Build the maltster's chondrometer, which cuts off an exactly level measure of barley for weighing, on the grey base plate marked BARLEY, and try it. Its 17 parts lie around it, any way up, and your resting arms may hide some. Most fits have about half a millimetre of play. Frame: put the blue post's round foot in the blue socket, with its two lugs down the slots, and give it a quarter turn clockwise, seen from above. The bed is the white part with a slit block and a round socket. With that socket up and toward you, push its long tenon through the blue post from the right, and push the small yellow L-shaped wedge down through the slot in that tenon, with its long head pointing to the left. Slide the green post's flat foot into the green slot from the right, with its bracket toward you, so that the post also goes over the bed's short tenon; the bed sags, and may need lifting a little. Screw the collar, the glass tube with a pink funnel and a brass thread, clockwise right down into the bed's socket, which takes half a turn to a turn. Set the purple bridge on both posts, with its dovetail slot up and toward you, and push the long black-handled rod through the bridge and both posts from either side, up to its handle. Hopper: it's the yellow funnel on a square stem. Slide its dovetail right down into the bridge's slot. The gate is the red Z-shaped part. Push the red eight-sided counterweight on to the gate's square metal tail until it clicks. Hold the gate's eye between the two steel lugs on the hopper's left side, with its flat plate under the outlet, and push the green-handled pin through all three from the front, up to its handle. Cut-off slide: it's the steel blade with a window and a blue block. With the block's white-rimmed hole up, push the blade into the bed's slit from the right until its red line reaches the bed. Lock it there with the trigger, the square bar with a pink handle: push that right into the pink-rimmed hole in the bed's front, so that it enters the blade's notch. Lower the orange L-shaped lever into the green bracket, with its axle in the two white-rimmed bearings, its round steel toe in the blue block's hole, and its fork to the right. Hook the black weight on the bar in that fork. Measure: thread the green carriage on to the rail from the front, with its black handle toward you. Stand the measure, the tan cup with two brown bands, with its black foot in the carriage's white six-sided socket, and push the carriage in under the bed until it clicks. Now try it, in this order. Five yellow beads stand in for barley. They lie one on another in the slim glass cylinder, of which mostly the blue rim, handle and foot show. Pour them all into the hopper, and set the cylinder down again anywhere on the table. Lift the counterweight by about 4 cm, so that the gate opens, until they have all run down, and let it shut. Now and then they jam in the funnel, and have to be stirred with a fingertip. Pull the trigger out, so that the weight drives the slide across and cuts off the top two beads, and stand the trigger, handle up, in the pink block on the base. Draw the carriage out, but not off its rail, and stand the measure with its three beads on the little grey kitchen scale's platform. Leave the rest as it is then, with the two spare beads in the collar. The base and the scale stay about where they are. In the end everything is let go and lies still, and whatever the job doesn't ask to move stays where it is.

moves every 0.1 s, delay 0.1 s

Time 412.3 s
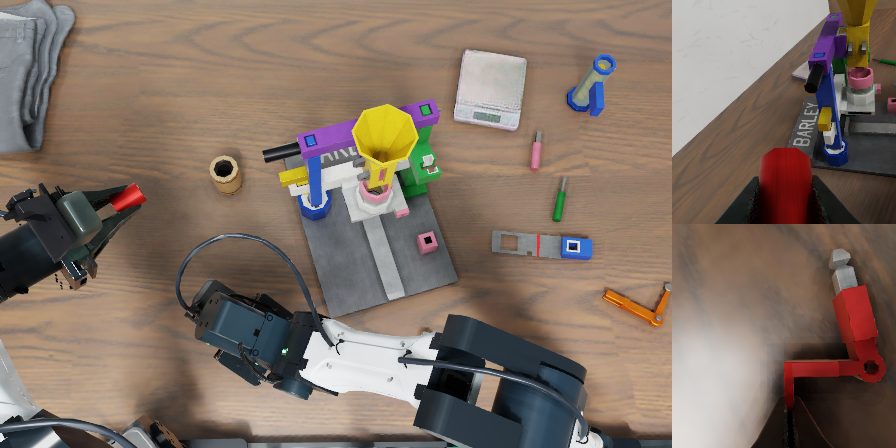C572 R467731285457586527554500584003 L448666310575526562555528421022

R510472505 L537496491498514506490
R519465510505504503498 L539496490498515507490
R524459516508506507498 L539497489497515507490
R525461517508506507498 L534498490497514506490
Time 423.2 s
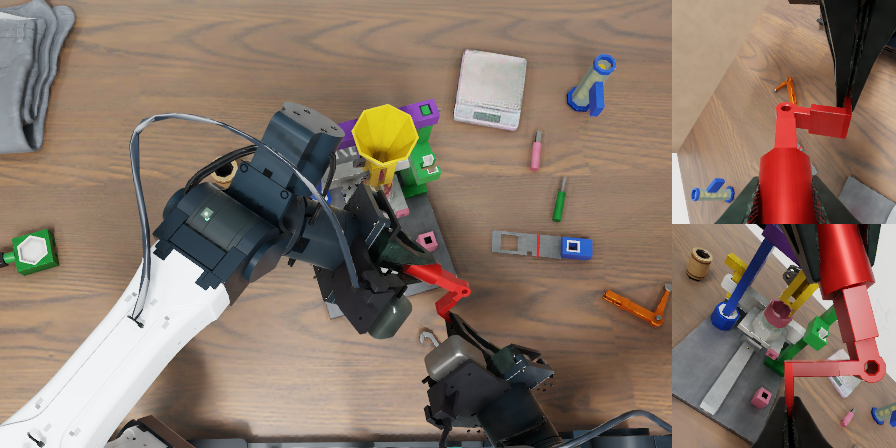C572 R532672279463531587568445549003 L525660289586550489453568443022

R498500500499499501498 L502503498498501500490
R500500501500500500498 L500502501499500501490
R500500501 L499501502
hold
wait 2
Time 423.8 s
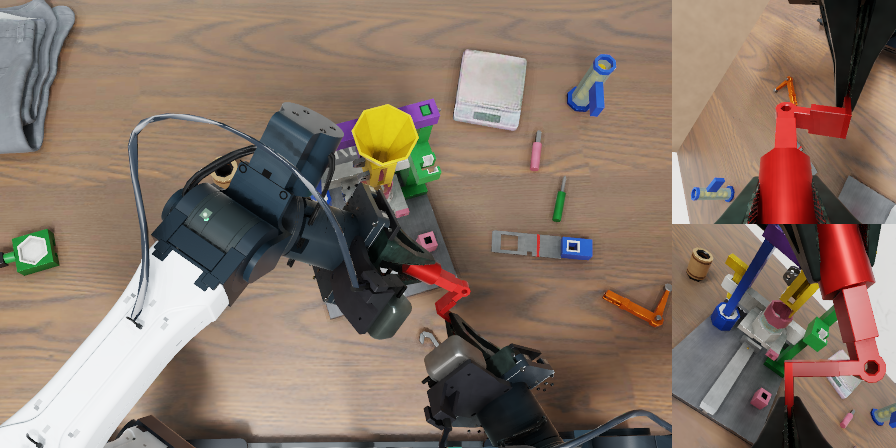C572 R532672279462531587567444549003 L525660289586550489453567443022

hold
L501500502
L501500502
L501501502
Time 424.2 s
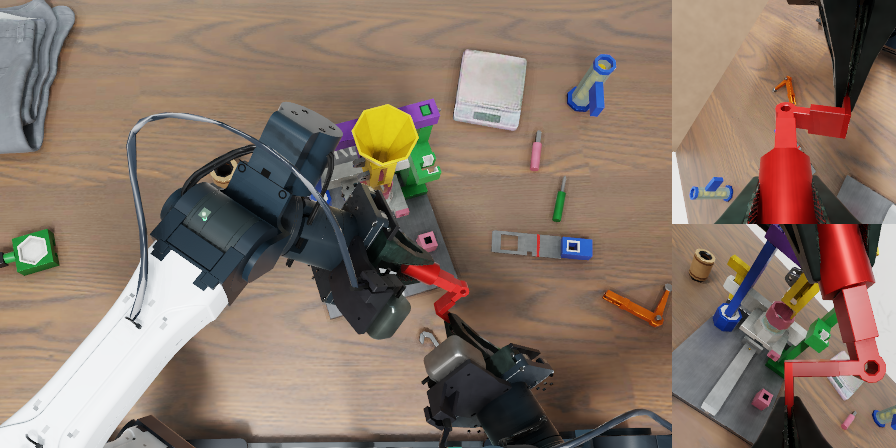C572 R532672279462531587567444549003 L524660289585551489453567443022

L501501502
L501501501
hold
hold
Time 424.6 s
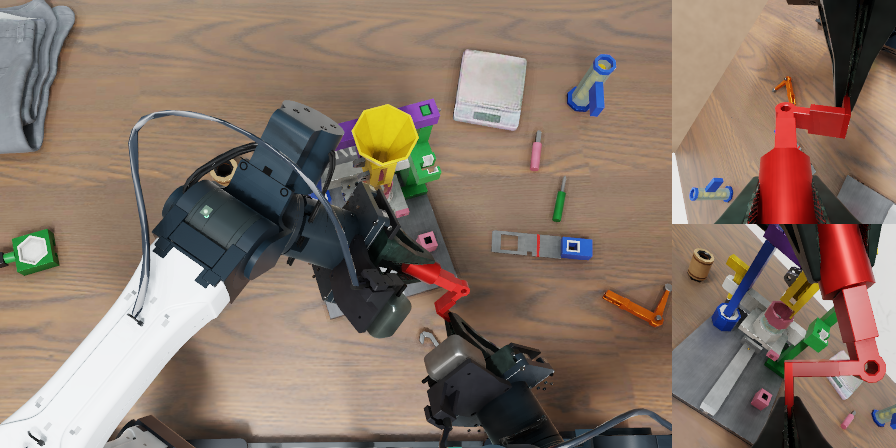C572 R532672279462531587567444549003 L525660289585551488452567443022

hold
R500500500500501500514
R500500500500501500514
R501500500500501500510
L500497499
L500497499
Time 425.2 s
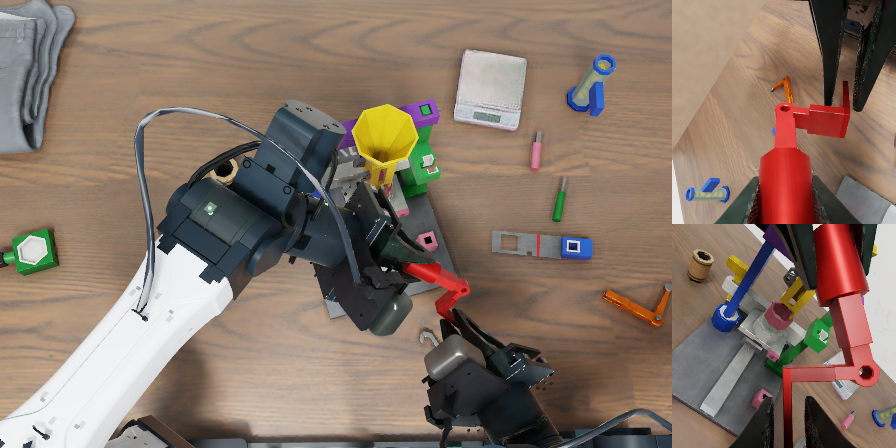C572 R532672279462531587568445549016 L525661289585551488452566442022

L500497499
R503499494 L500497499
R504496489 L500497499
R504489485500500504500 L500497499
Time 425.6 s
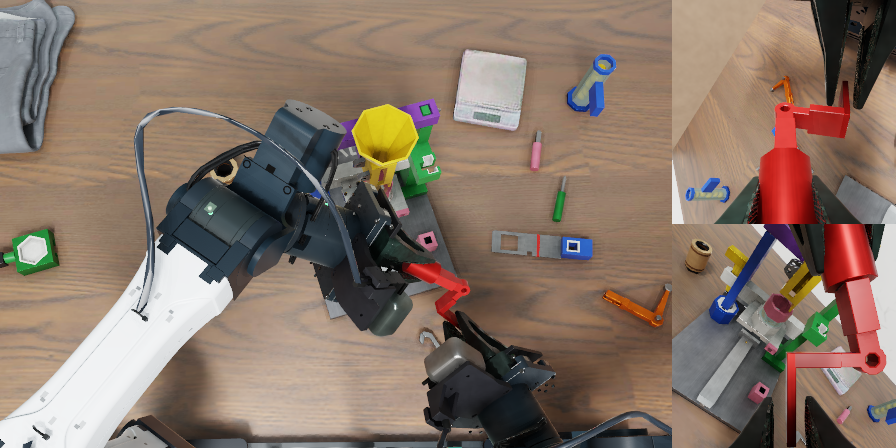C572 R534674276464534587561438550016 L525661289585551488452566442022

R504483486500501509500 L500498499
R503483488499503512500 L499498500
R501483490499504513500 L499498499
R500485492498504514500 L499498499
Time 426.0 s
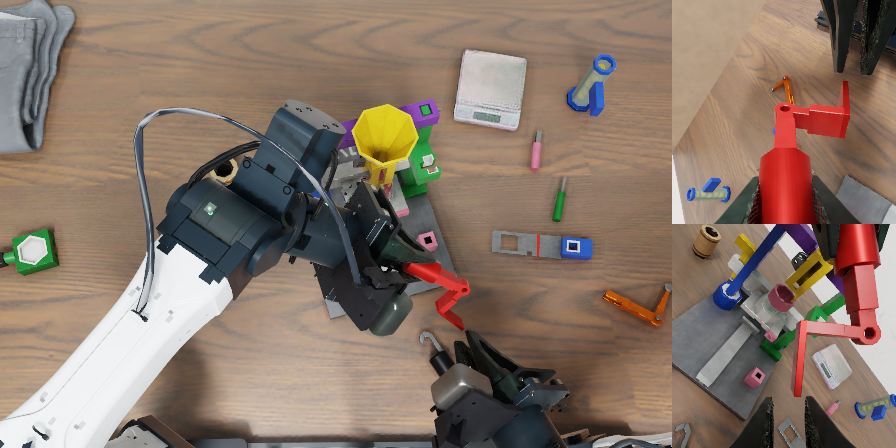C572 R536672273464534587559436549016 L525661289585551488452566443022

R499487492497503514500
R500488492497502513500
R500489492497502511500
R499490493497502511500
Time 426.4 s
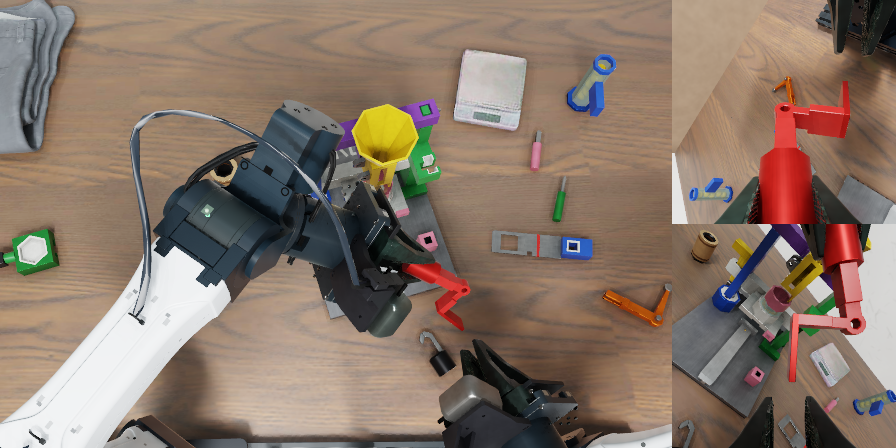C572 R537670270464532587561437548016 L525660289585551488452567443022

R498492495497502511500
R497493497497502510500
R498494499498501508500
R498494499499500505500
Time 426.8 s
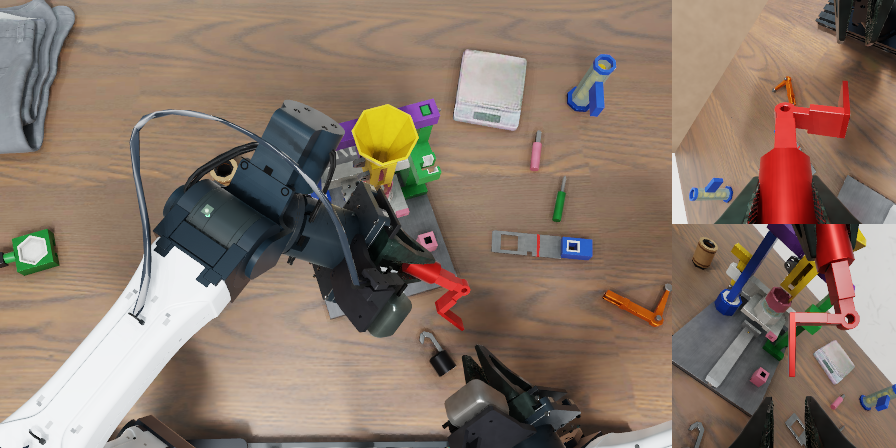C572 R537670269464532588566442548016 L525660289585551488452567443022

R498494499500499503500
R498494499
R499495499
R499497500
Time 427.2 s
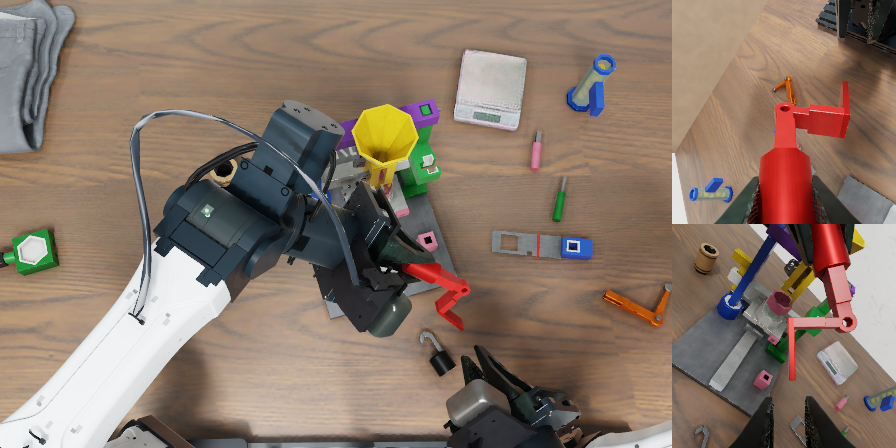C572 R536669269463531587567444549016 L525660289585551488452567443022

hold
hold
hold
L496510510506496495490
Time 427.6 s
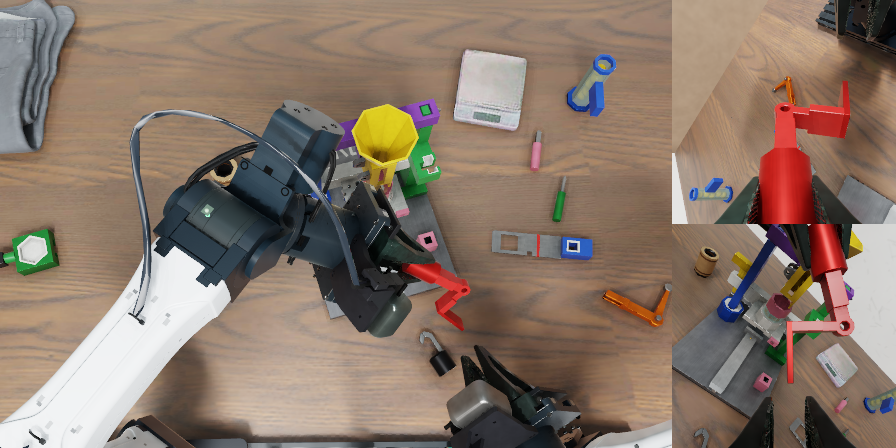C572 R536668269462531587566443549016 L525660290586550489453569445022

L491520521512493491490
L482530522512490490490
L477535522511489491490
R507507506494507502524 L474533519510489491490
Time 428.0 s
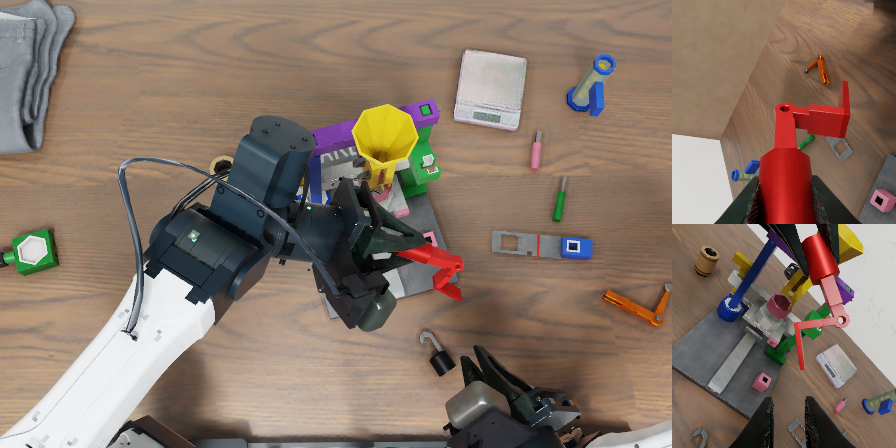C572 R536668269462531587566443549016 L522665297592538505468584456022

R514514512489513504524 L472531518510488492490
R519520515485517505512 L468530517510488492490
R520524515484517503500 L466529517510487493490
R519528514485517501500 L464528517510486494490
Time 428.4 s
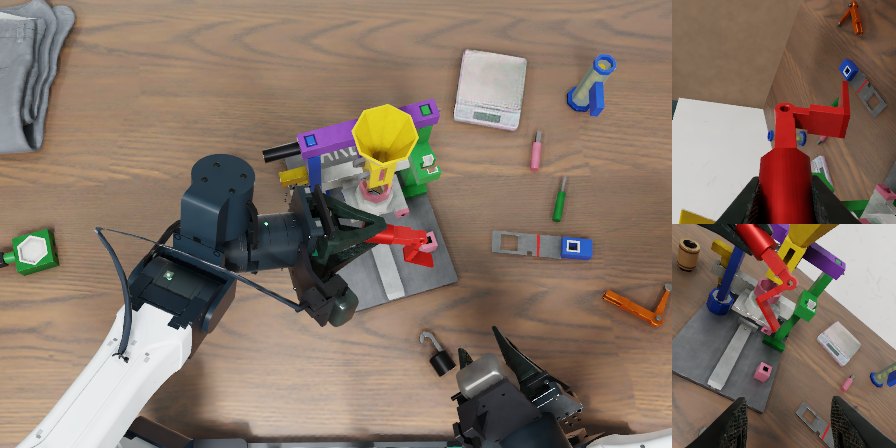C572 R539670274474538589580457542040 L512672305594524524484594472022

R519532513485516499500 L464526517510486494490
R514529507489510496500 L475520511504490497490
R514530506488510496500 L476521512503491497490
R514532509487513499500 L474519517507490496490
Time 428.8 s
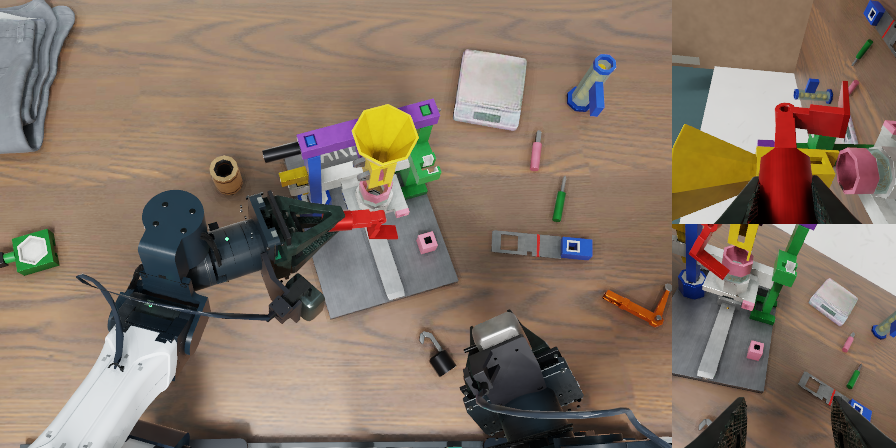C572 R543675278487547587588465532040 L503675309592512538493599487022

R517537513486516501500 L471523521507488497490
R518540513485516502500 L474526521504490498490
R519542514485515502500 L481521520503492498490
R518544515485515503500 L487519519502494498490
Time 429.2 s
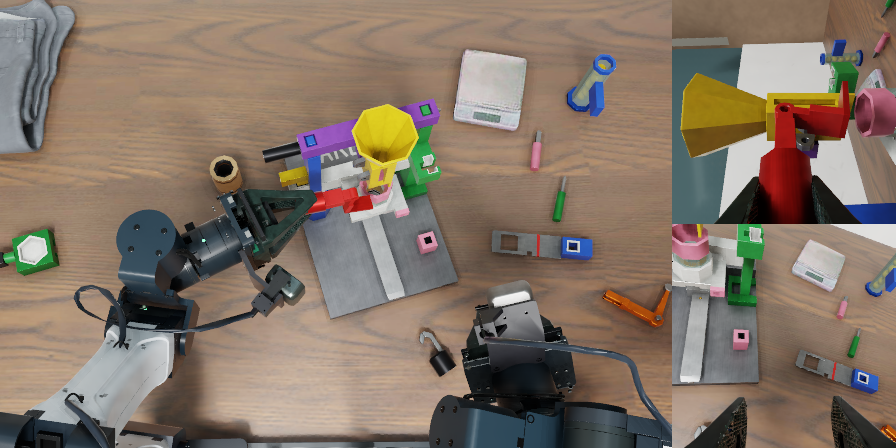C572 R548683287504556583597479510040 L494677317588499548498600506022

R519545517484513503500 L492516516500496498490
R520546518484512504500 L495515515499497498490
R514540509486506501500 L496511512498498499490
R513540508486504501500 L496508510497497499490
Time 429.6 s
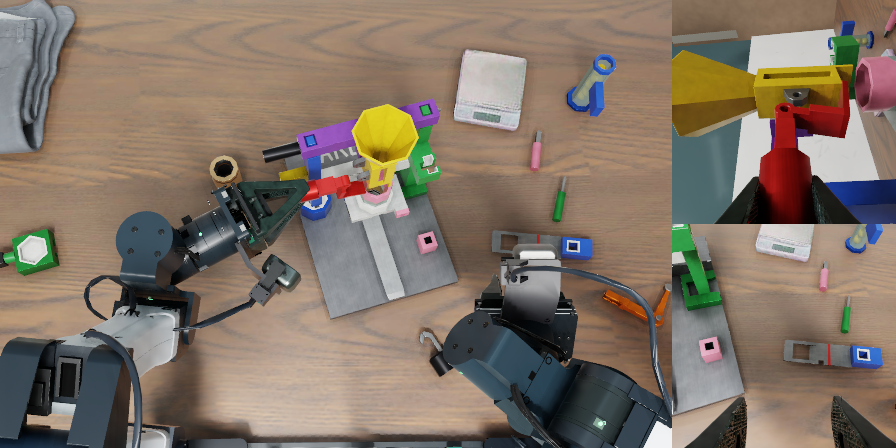C572 R554689294513562577599487493040 L494680320587497548499600509022

R515540514487505503500 L496503508498497499490
R517540515487506503500 L496503508498497499490
R518541514486503503500 L496503509497497499490
R518540514486502504500 L496503509497497499490
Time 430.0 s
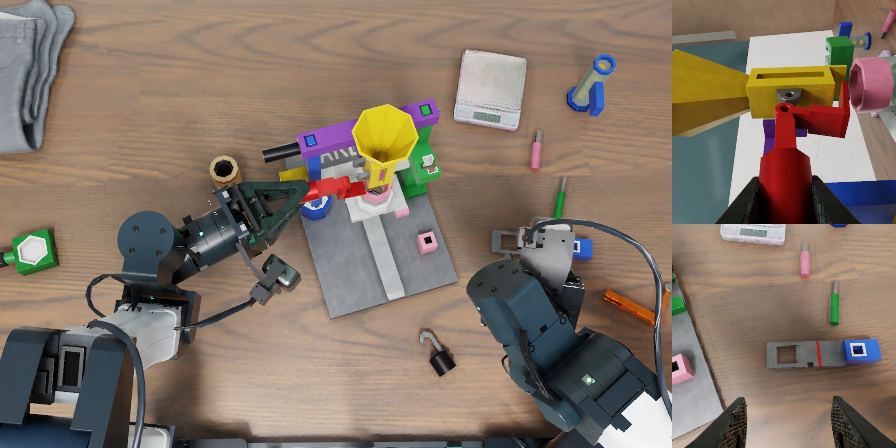C572 R560696303519568571598491482040 L494681320587497548499600508022

R520540516486503505500 L496501507498497499490
R519540515485501505500 L497501505
R520539515485500506500 L498501504
R517534515487499506500 L499500503
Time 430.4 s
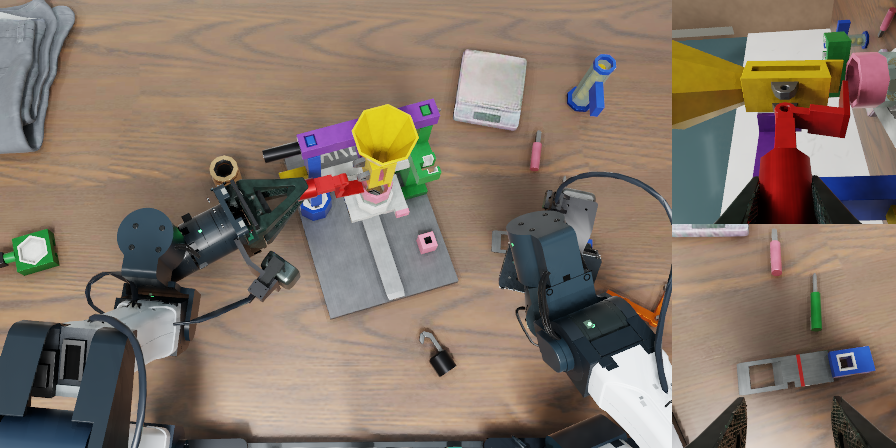C572 R570705312524575562596493472040 L493682321587497549500600506022

R516529518488497507500 L499499503
R514522521490497508500 L499499502
R509514519494496508500
R505512517495495508500
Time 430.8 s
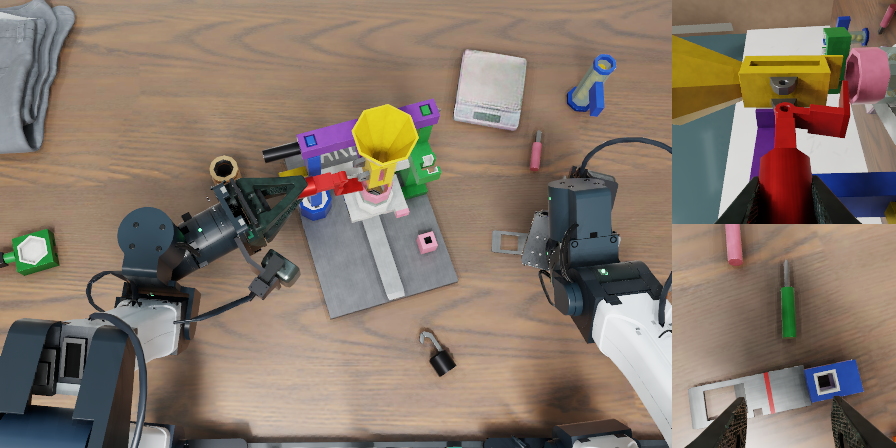C572 R579712318523582553595493469040 L493681321586497550500600506022

R504511514495495508500
R503511514496496507500
R498508509498496506500
R496508507498496506500
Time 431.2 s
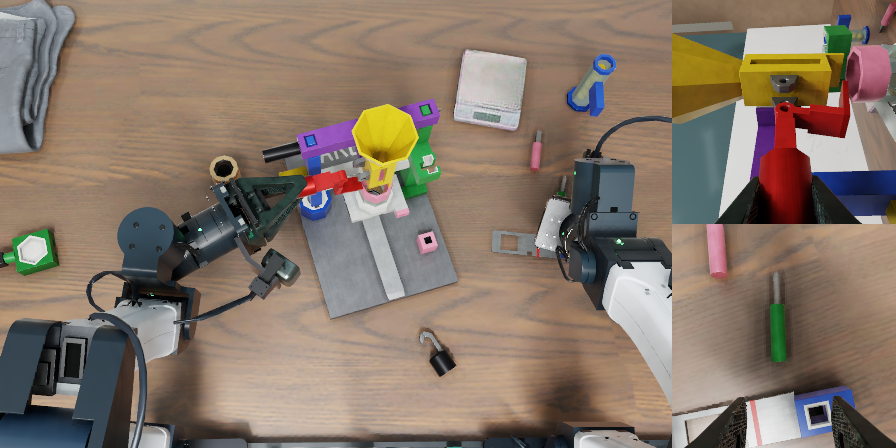C572 R582715322520585550595495470040 L493681322586497551500600506022

R497508507498497506500
R498509508498497505500
R497508506499497505500
R496508505499498505500
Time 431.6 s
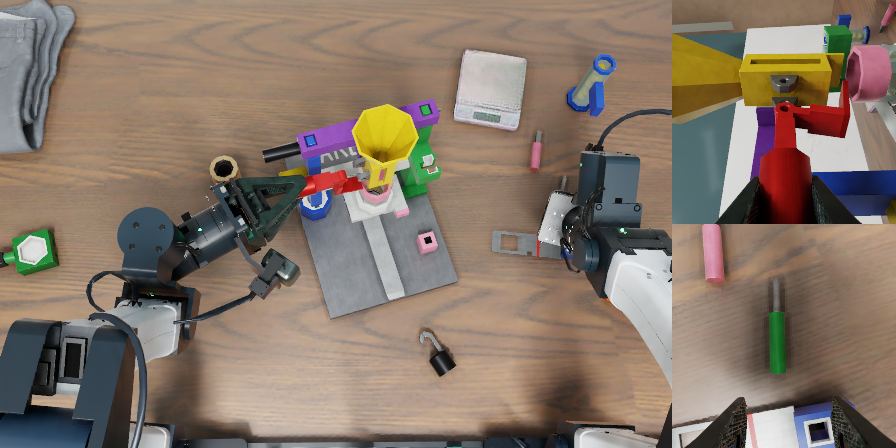C572 R583717324519586548595496470040 L493681322586497551500600506022

R496509505499498505500
R496510505499498504500
R496508503499498504500
R495505502499498504500
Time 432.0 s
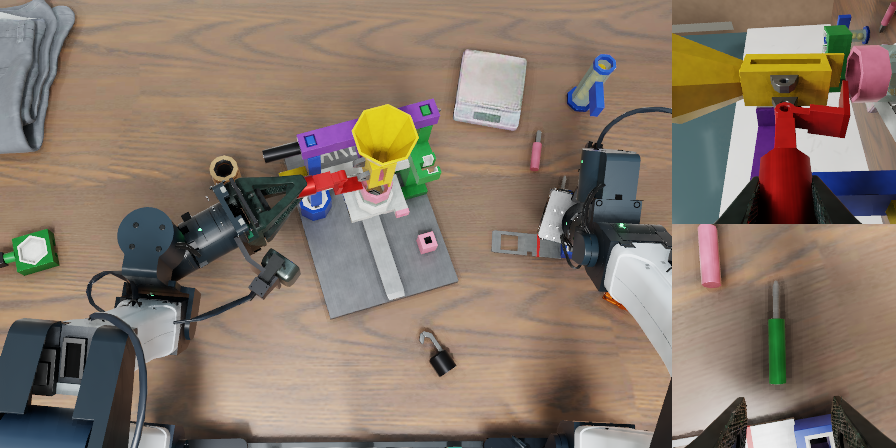C572 R584719325518586548595496471040 L493681322586497551500600506022

R495504501500498504500
R494503501500498504500
R494504500500498504500
R494504500499498504500
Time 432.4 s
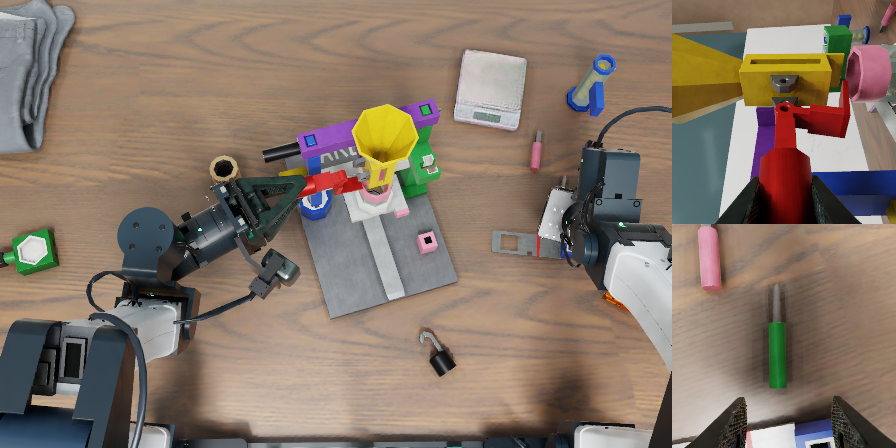C572 R584719326518586549596497471040 L493681322586497551500600506022

R495504499499498504500
R497503499499499503500
R498502499
hold
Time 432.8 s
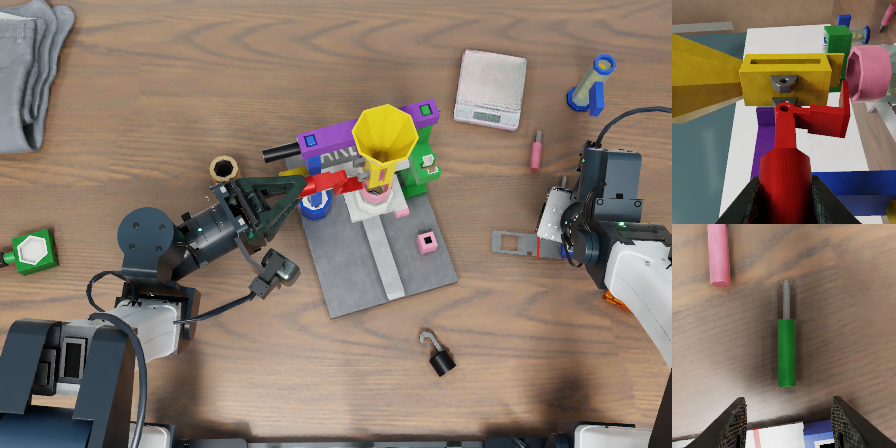C572 R583719326514586548596500472040 L493681322586497551500600506022

hold
hold
hold
R502508504
R503516508
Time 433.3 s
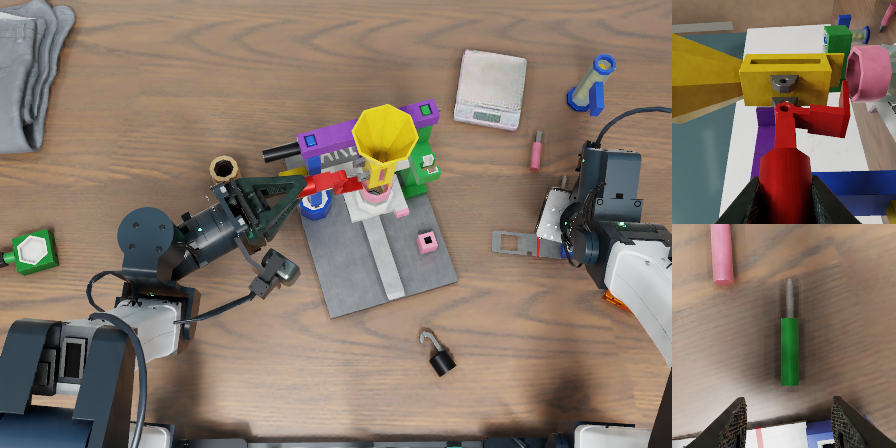C572 R582720326514586548596500472040 L493681322586497551500600506022

R504520510
R503518508
R502511506
R502509506
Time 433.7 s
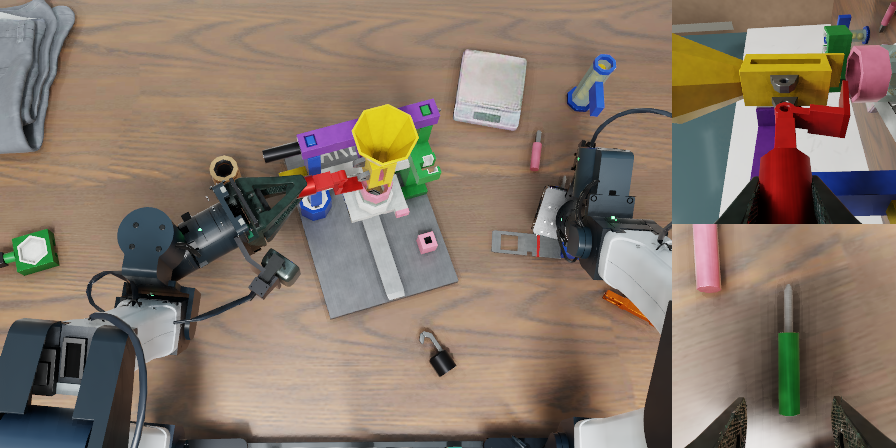C572 R583727329514587547596500472040 L493681322586497551500600506022

R502507507
R502507506
R501506506
R502505507
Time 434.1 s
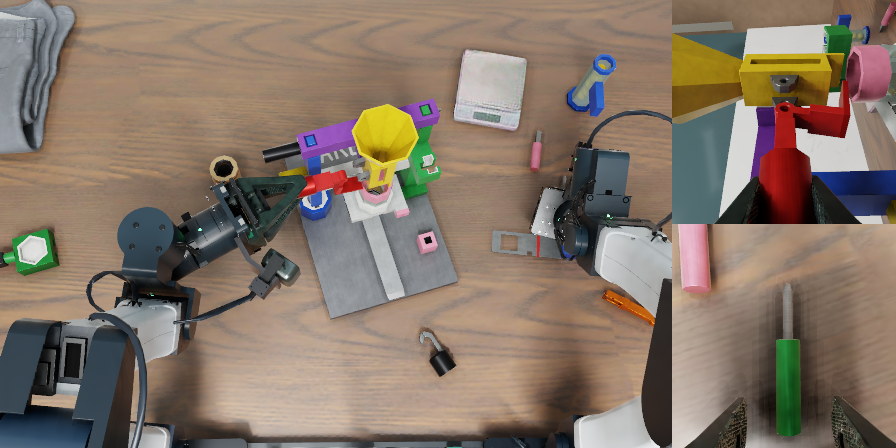C572 R584730330514587547596500472040 L493681322586497551500600506022

R502504506
R502503506
R501501507
R501500506
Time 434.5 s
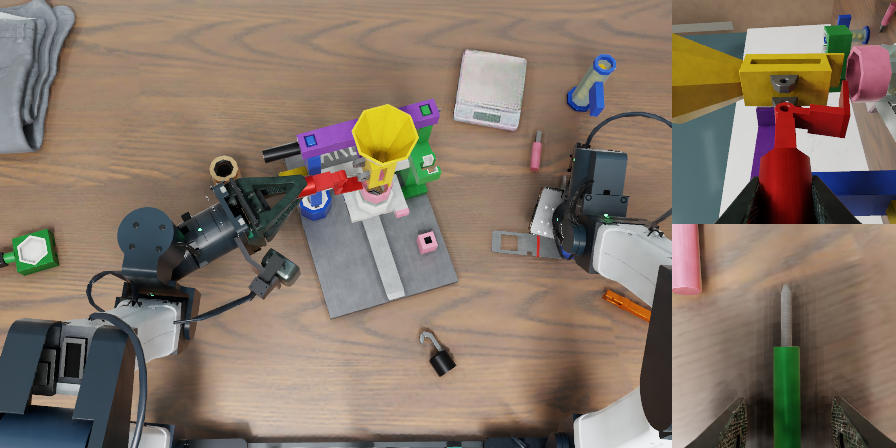C572 R584732331514587547596500472040 L493681322586497551500600506022

R501499505
R500498504
R500498504
R501498504
R500498504
R500498503
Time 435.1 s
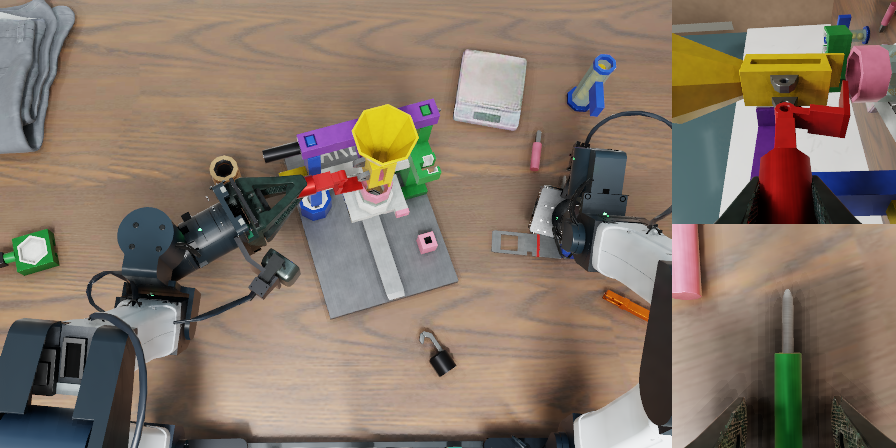C572 R584732332514587547596500472040 L493681322586497551500600506022

R500498502
hold
hold
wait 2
R500500500500500500460
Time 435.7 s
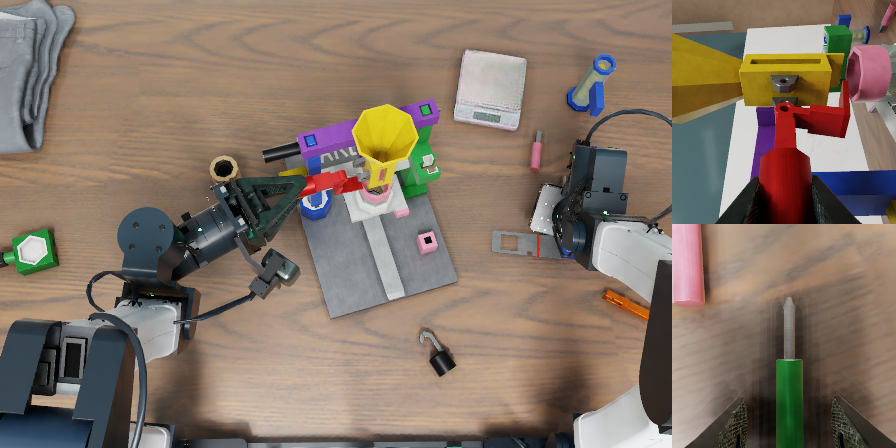C572 R584732332514587548596500472040 L493681322586497551500600506022

R500500500500500500460
R500500500500500500486
R500500500500500500490
R500500500500500500490
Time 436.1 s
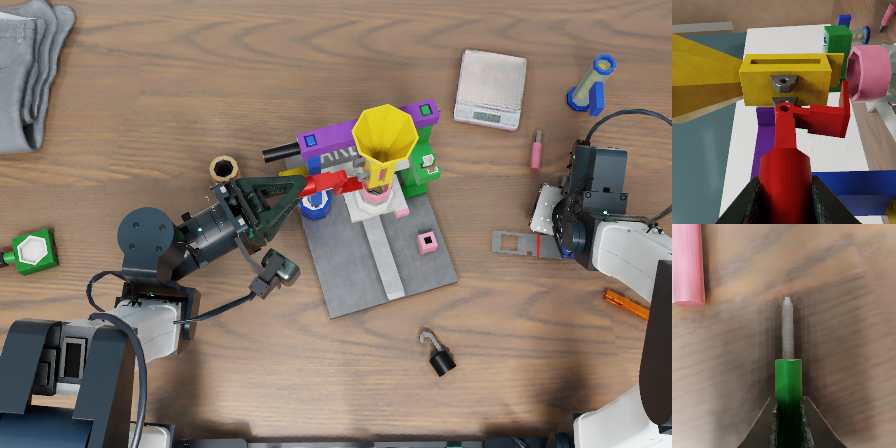C572 R584732332514587548596500472011 L493681322586497551500600506022

R500500500500500500490
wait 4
R494485499500500501490
R488471498501499503490
R476459494504498509490
R463452494508496514490
R456459490508495517490
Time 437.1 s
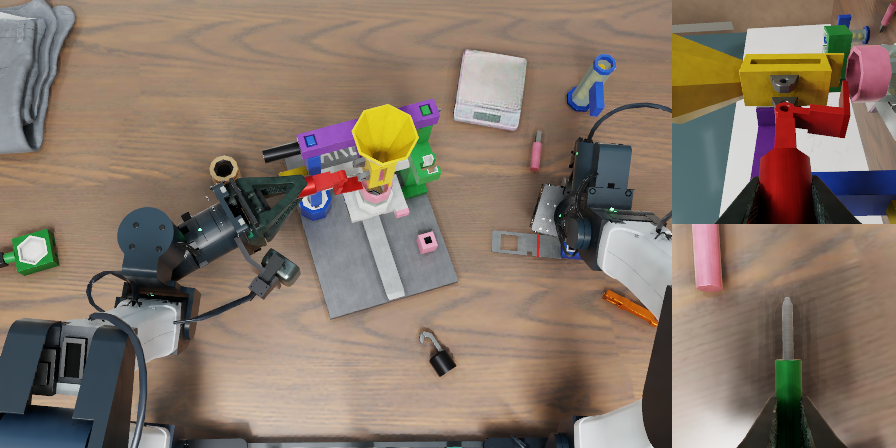C572 R578721329507587549597507475011 L493681322586497551500600506022

R455468485506495518490
R456477480503496518490
R468489480500497514490
R468493476498497514490
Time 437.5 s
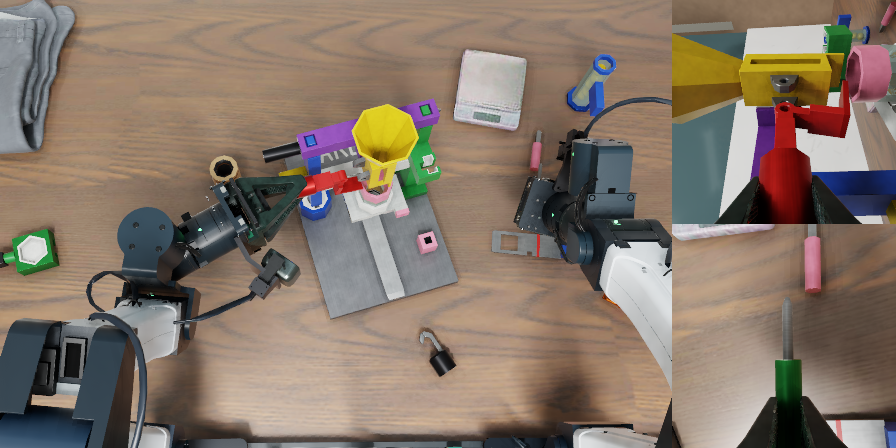C572 R568711328492583555596521482011 L493681322586497551500600506022

R466493471498496515490
R460488468499495517490
R471492475499497514490
R471493475497496514490
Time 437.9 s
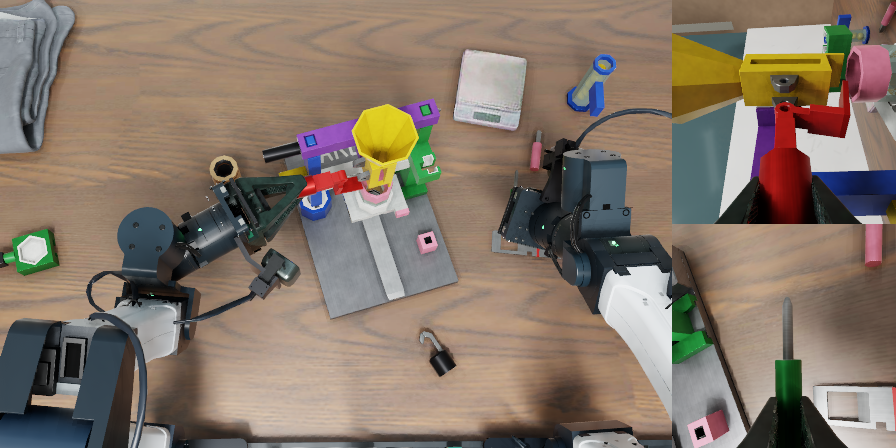C572 R559706323479580556593534487011 L493681322586497551500600506022

R468494471496495515490
R463491469497493516490
R461487470498492518490
R460488469496492519490
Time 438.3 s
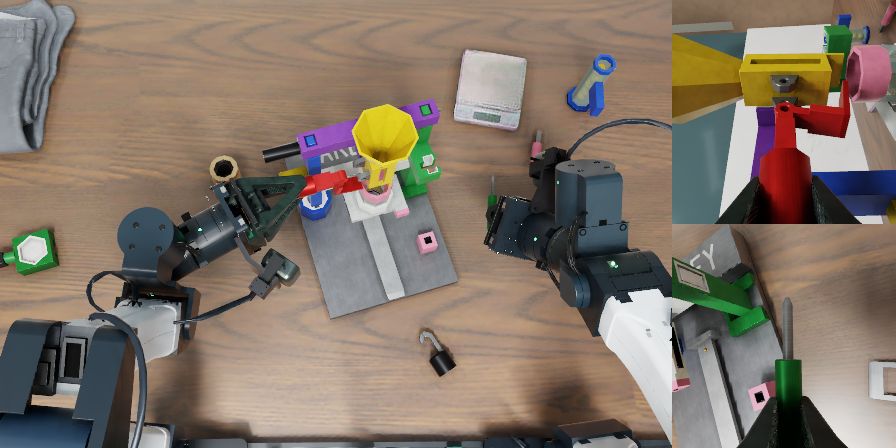C572 R549700318464575555589546494011 L493681322586497551500600506022

R463491470495492518490
R463491470495491518490
R462490471495490519490
R467492474495491517490
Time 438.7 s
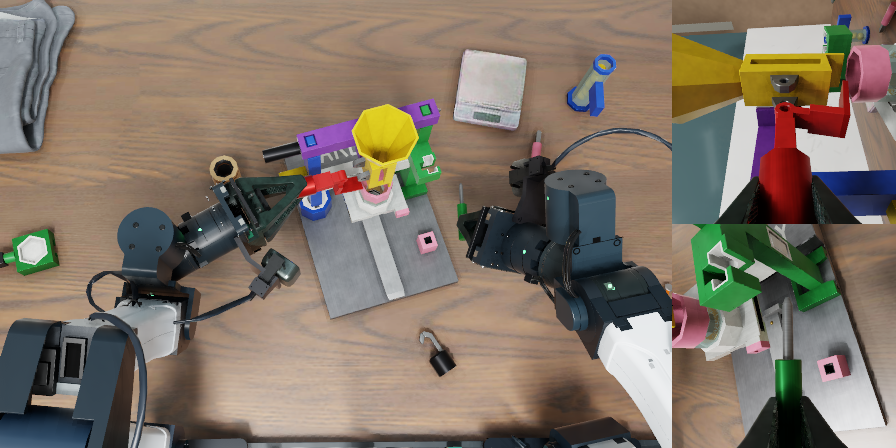C572 R538694312447568551580560503011 L493681322586497551500600506022

R465488475495490518490
R461486474495488520490
R459483474495486521490
R460484473494485521490
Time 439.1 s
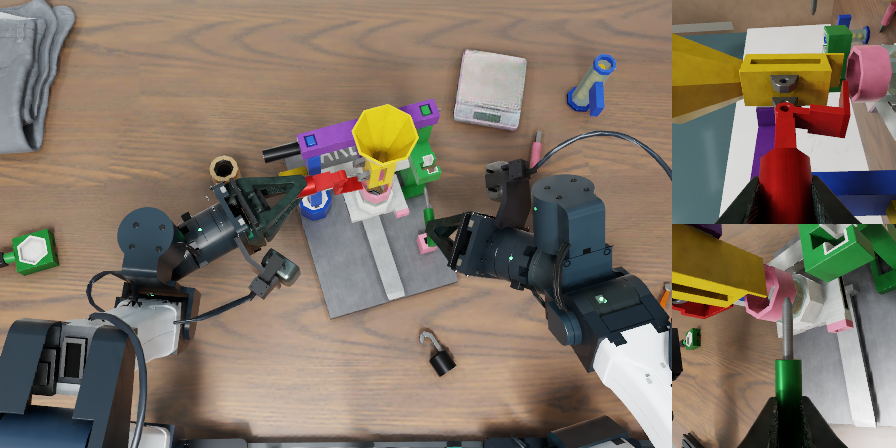C572 R527686308430555545566574513011 L493681322586497551500600506022

R466488477493486519490
R471493480492487516490
R479503486490491510490
R486508490490493506490
